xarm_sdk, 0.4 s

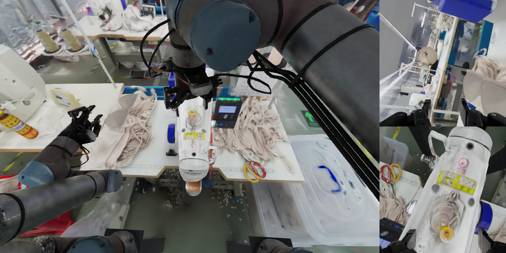R 396 20 398, 0 0 -100, -34 94 0, 88. L 483 438 288, 98 -3 -19, -19 -20 -96, 44. Camera 77 -1 754, 59 5 -81, 4 -100 -3
right.set_servo_cartesian([396.4, 19.7, 398.2, 179.9, -0.2, -160.0])
right.set_gripper_position(850)
left.set_servo_cartesian([483.0, 437.9, 287.8, -101.2, -11.7, -89.6])
left.set_gripper_position(428)

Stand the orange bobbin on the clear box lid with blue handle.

right.set_gripper_position(452)
left.set_servo_cartesian([482.8, 437.9, 288.1, -101.3, -11.7, -89.6])
left.set_gripper_position(424)
